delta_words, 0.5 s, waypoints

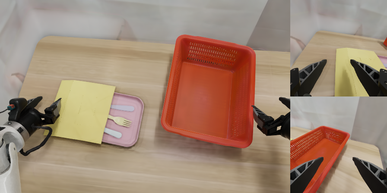R 336 654 262, -24 57 78, 95 0 30, 82. L -307 758 322, 27 52 81, 96 -20 -19, 68. Camera 802, 0 91 41, 100 0 0

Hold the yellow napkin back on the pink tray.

L left 2 down 32 near 9 ccw 1 close 45
